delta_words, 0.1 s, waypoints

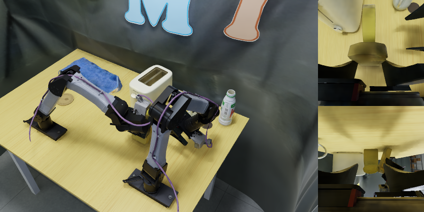R 62 976 894, -49 81 32, -55 -1 -83, 86. L -80 994 895, 43 61 66, 84 1 -55, 76. Camera 1065, 0 69 73, 100 0 0

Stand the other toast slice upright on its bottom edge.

R right 0 tipaway 0 open 1 L left 1 down 10 near 1 tipleft 1 close 3
